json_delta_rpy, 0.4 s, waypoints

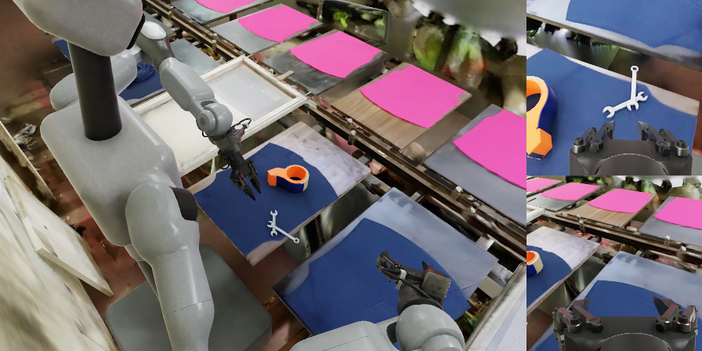R 409 -560 248, 70 42 -58, 50 -86 -2, 89. L 333 -94 109, 14 -52 -84, -94 -34 5, 35. Camera -112 -634 997, 44 50 -75, 76 -66 1

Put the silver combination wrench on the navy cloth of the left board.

{"left": {"position": {"x": 6.0, "y": -73.0, "z": -36.4}, "rotation": {"roll": 9.1, "pitch": -0.1, "yaw": -7.8}, "grip": 0.26}}
